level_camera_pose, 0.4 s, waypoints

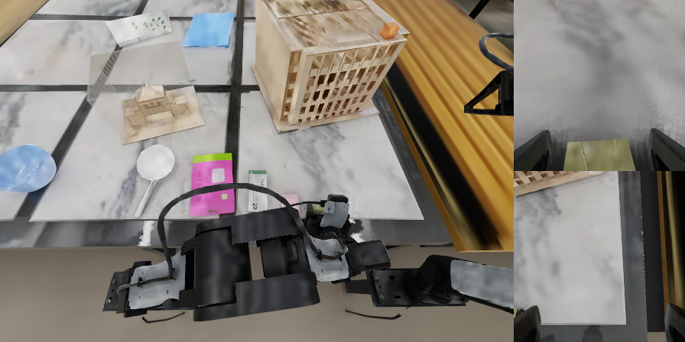R 428 255 279, -2 87 49, 100 2 1, 80. L 191 561 199, 6 44 90, 100 -1 -6, 63. Camera 574, 1 87 49, 100 -1 0
R607564320498587549600502501080 L548640300506544590600499494063

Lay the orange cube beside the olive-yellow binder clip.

R603560337495578562600502506072 L548627297506544590600499494064
